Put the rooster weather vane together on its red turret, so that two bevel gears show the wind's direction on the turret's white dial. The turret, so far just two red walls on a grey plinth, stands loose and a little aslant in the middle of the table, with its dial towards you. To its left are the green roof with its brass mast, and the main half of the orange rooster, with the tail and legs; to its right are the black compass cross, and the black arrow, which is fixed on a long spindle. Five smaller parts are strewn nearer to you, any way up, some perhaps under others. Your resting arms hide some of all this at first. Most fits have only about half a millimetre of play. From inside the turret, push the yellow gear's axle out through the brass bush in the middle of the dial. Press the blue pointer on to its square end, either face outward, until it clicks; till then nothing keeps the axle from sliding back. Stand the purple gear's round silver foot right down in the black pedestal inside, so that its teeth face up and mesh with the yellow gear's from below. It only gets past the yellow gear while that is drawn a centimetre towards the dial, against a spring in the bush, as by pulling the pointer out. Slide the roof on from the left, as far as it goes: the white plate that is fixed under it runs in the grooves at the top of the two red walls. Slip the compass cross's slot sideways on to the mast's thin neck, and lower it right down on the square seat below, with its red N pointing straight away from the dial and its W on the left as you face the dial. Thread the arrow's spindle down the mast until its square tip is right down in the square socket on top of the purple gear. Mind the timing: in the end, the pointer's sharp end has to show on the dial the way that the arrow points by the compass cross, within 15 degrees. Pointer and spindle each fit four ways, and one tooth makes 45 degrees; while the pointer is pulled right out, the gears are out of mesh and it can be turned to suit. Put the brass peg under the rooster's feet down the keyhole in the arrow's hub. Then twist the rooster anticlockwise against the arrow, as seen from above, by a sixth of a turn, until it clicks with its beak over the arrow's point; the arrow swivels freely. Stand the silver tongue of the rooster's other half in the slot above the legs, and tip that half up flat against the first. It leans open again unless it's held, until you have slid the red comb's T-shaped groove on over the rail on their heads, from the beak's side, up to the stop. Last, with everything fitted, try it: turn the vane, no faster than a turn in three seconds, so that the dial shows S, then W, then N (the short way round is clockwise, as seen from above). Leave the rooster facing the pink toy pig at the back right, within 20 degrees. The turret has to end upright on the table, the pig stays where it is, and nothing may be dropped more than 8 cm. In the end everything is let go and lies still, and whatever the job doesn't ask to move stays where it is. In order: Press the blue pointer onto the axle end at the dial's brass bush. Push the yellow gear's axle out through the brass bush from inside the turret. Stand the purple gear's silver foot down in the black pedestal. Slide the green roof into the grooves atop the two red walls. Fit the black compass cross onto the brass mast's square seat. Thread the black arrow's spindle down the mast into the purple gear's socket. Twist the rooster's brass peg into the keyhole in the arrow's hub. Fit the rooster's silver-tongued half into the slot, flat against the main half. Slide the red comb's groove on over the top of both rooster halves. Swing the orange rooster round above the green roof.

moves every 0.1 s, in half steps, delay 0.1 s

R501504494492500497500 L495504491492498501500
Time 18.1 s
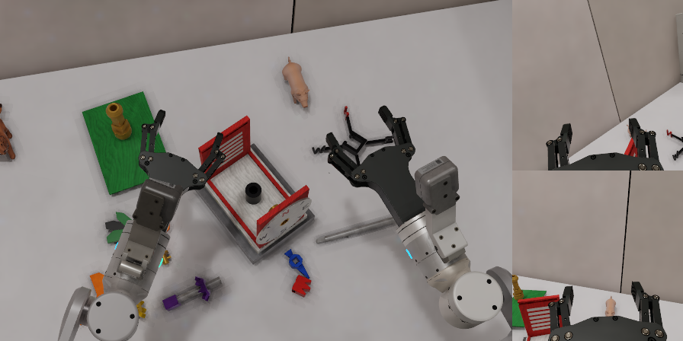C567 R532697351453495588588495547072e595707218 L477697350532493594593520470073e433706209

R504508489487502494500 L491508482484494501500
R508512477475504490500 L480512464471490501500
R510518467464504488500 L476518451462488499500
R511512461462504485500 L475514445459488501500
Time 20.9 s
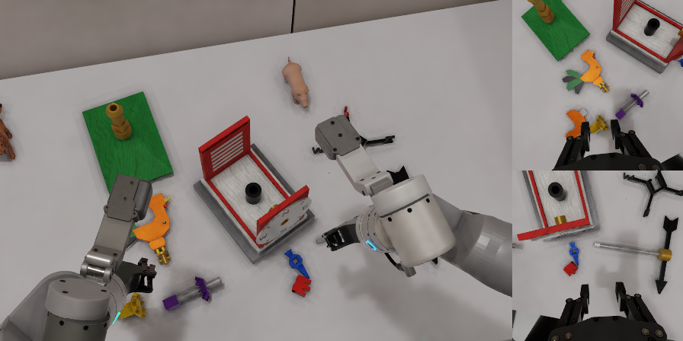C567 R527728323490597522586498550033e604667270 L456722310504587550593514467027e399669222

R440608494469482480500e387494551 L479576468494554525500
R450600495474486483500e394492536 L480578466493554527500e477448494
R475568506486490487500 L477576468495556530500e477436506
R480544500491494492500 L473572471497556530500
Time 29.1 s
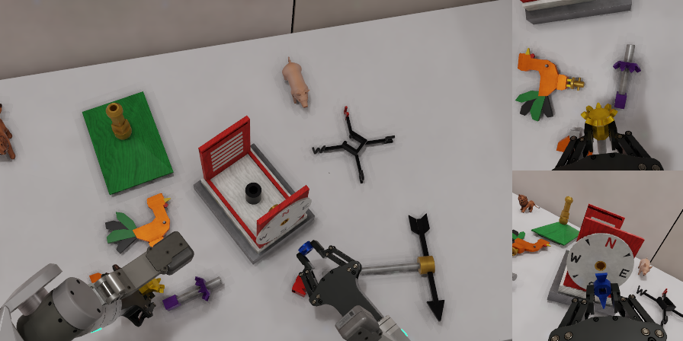C567 R516742323438499579573461557020e606681261 L460750312530590532570502428020e399664228

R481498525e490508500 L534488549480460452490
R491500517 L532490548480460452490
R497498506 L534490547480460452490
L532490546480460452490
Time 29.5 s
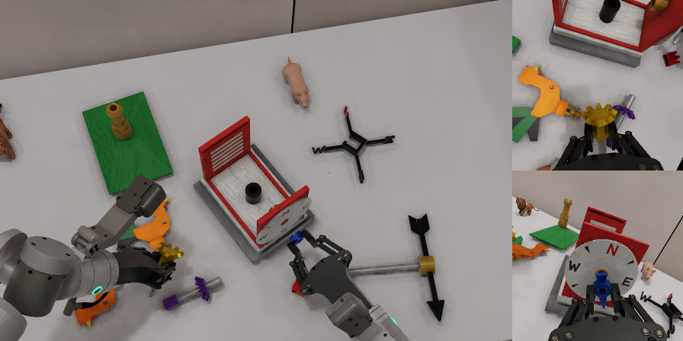C567 R514742326438499579573461556020e605682261 L467747320550581530581469450020e403669231

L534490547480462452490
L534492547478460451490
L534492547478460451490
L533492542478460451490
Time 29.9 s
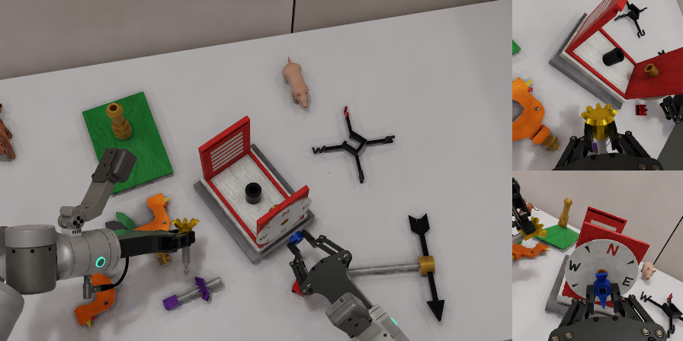C567 R514742326438499579573461556020e605682261 L476743330569562537571431485020e410678233

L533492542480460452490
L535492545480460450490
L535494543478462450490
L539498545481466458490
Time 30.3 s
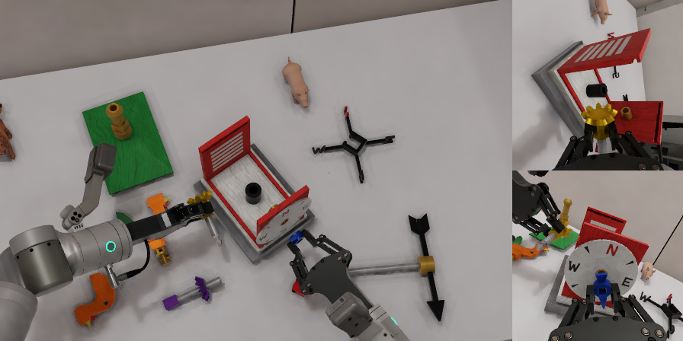C567 R514742326438499579573461556020e605682261 L482741339576544548545411510020e417684234

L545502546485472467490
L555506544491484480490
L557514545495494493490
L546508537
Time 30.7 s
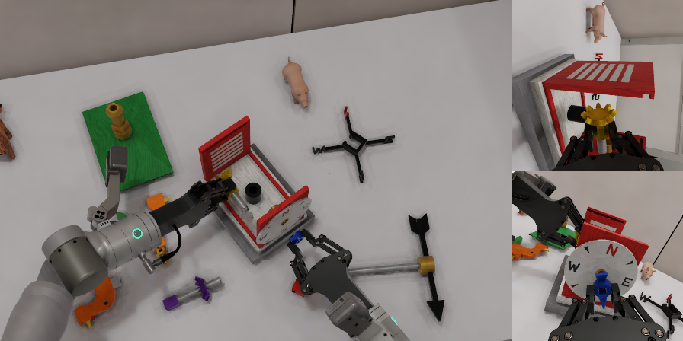C567 R514742326438499579573461556020e605682261 L492742348575536555529407522020e426689238

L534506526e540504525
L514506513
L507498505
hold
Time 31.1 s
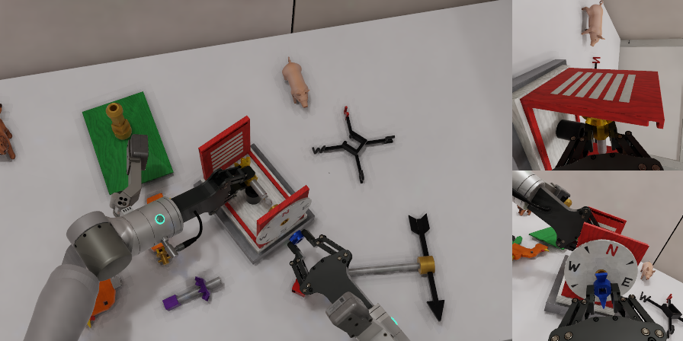C567 R514742326438499579573461556020e605682261 L496742351575536555529407522020e432690242

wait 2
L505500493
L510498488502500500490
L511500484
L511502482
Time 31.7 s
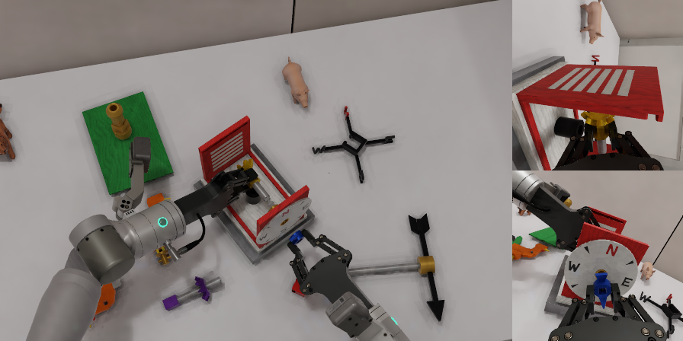C567 R514742326438499579573461556020e605682261 L498742349575536556529407521020e431691240

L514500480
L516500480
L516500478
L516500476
